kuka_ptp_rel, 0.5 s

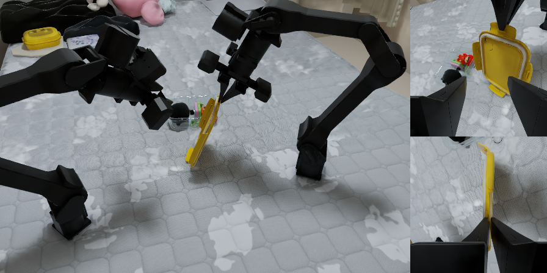R joints 3 64 66 -66 -4 83, 129 -95 206, 18 40 -90, -40 -81 -44, 1. L joints -18 48 51 -39 -11 16, 113 54 252, 42 -71 -57, -91 -27 -33, 44. Camera -574 164 680, 75 -23 -62, -29 -96 0

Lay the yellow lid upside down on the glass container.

R: PTP_REL {A1 12.52, A2 14.61, A3 19.75, A4 -12.65, A5 18.36, A6 45.80}
R: GRIP(0.0)
L: GRIP(44.5)
